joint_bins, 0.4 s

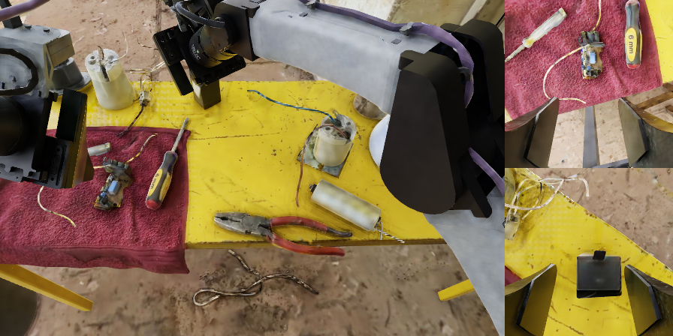R joints 38 147 133 -31 3 4, 509 83 58, 59 40 -70, 55 -83 -1, 74. L joints -14 68 54 -42 2 2, 271 235 137, 54 -17 -83, -30 -95 0, 66. Camera 37 17 479, 54 -5 -84, -5 -100 3

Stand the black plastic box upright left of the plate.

128 129 131 126 128 128 47 128 128 128 128 128 128 192
